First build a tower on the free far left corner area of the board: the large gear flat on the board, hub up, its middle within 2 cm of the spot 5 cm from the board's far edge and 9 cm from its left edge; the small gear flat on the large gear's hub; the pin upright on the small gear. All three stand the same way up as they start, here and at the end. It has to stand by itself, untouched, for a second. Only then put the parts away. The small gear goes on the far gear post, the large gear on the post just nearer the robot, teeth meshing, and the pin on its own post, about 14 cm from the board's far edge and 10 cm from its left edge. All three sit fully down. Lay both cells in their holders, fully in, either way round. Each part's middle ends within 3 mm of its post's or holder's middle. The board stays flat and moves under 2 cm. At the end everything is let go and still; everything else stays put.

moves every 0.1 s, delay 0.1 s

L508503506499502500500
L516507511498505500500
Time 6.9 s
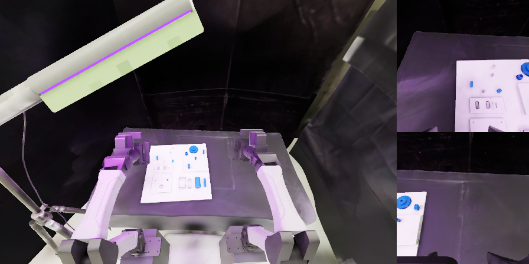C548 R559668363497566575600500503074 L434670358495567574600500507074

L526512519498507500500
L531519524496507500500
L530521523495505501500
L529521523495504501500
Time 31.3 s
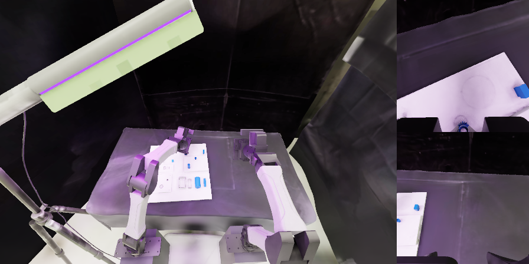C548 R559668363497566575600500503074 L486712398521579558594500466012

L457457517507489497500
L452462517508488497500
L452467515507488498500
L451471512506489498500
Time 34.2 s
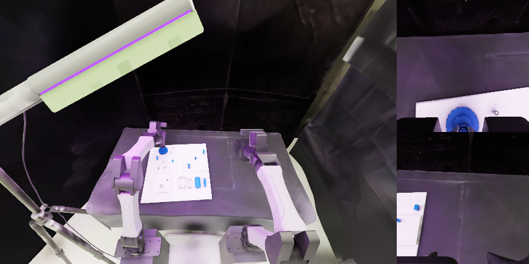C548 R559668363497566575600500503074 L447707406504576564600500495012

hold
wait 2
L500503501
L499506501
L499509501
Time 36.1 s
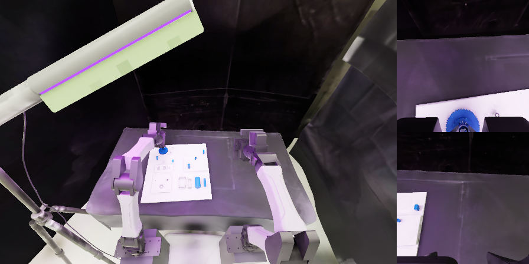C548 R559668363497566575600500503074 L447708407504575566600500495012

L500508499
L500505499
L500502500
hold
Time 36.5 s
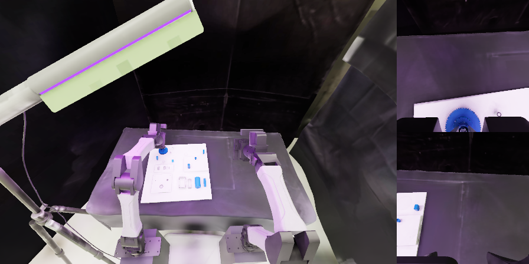C548 R559668363497566575600500503074 L447710407504576565600500495012

hold
L500500500501499500518
L500500500501499500518
L500500499500499500511
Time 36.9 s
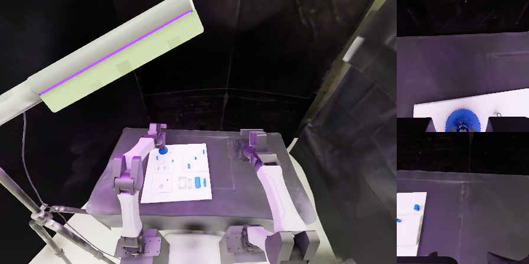C548 R559668363497566575600500503074 L447710407504576565600500495025

hold
L500497500
L500497500
L500497500
L501490501502500500500
L501481502504500499500
L503466500504501499500
L504451497503502499500
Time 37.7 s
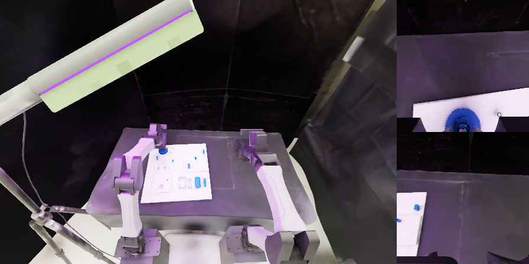C548 R559668363497566575600500503074 L447711406504576565600500495029

L513447490505504499500
L522443488510506499500
L526450479509507499500
L533473469504508499500
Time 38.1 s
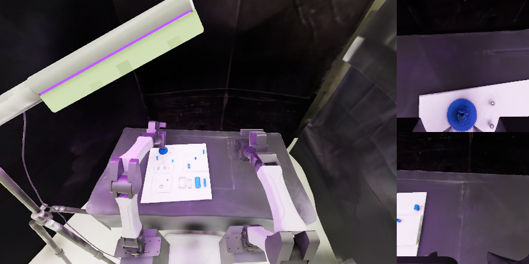C548 R559668363497566575600500503074 L448702401505576564600500493029

L534492465501508500500
L532503463500508500500
L523498474501505500500
L518498481503504499500
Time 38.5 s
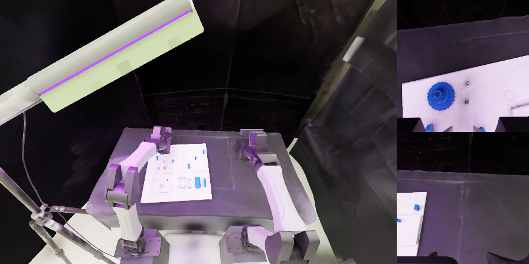C548 R559668363497566575600500503074 L459703388510578561599500484029

L515499487504503498500
L515503485503503499500
L516504486502504499500
L514500489503503499500
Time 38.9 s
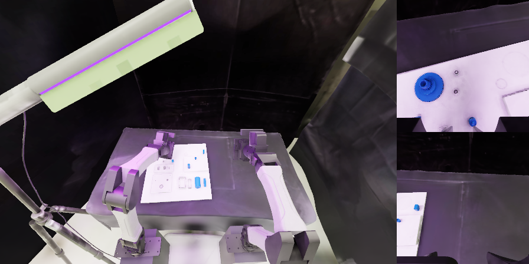C548 R559668363497566575600500503074 L461707385512578561598500481029

L510496494504502499500
L507494498504501498500
L506494500504501498500
L506495500504501499500
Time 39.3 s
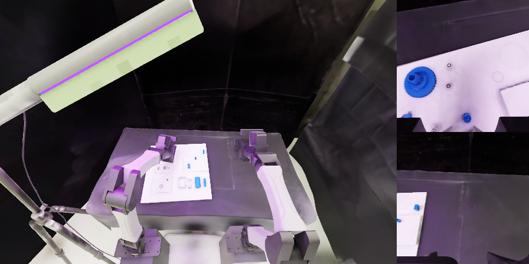C548 R559668363497566575600500503074 L463711383513578561598500479029

L506497499503501499500
L506498498503501499500
L506498499502502499500
L506496499
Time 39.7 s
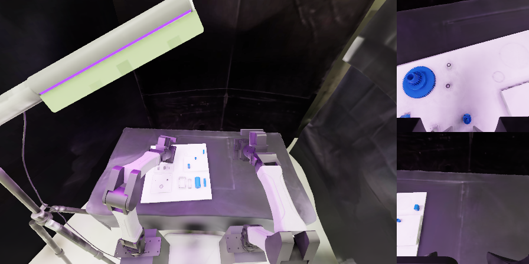C548 R559668363497566575600500503074 L463713382514577562598500479029

L506494500
L506494500
L506494500
L506494500
L505494500
L504494500
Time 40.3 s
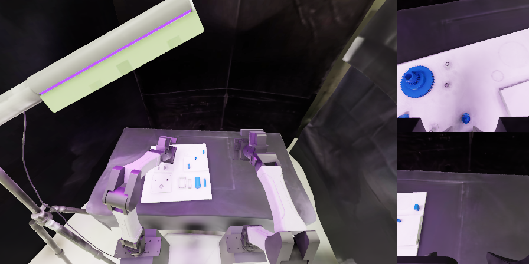C548 R559668363497566575600500503074 L464713382514578562598500478029

L502494501
L501494501
L501495501
L500497501
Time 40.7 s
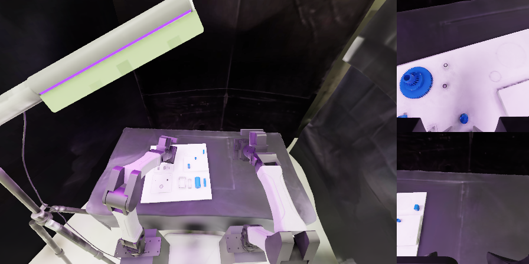C548 R559668363497566575600500503074 L464712382514577562598500478029

hold
hold
hold
L501503502501500499500
L503505505
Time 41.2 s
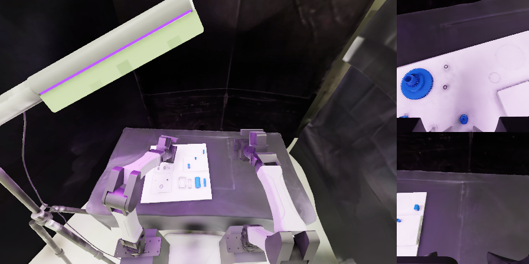C548 R559668363497566575600500503074 L464711383515576563598500478029

L503508506501500499500
L503512506501500500500
L503514503
L501520499496500501500
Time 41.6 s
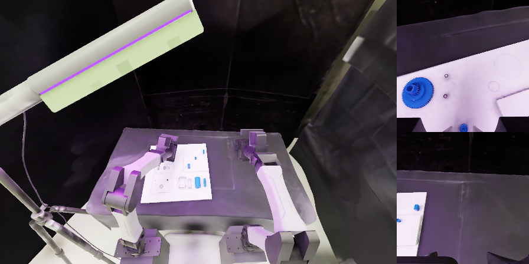C548 R559668363497566575600500503074 L466709386516572568597499478029

L500523499495500501500
L499524499495500501500
L499525498495500501500
L499525498494500501500
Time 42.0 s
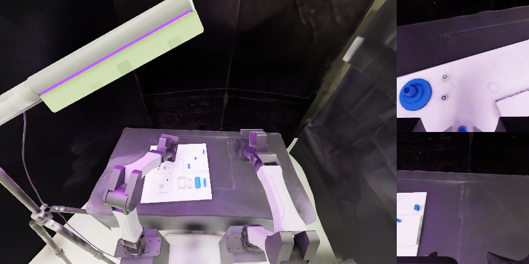C548 R559668363497566575600500503074 L466711386516572568597499477029

L499525497494500502500
L498524496494500502500
L498520497495499501500
L499519497495499501500
